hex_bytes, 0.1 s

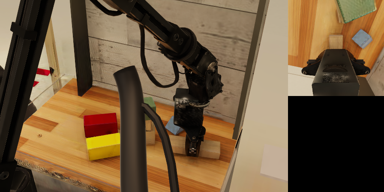R 86 434 451, 0 100 0, 16 0 99, 28. Camera 453, 0 59 81, 100 0 0

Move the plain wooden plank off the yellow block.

8008027FA800800800A12
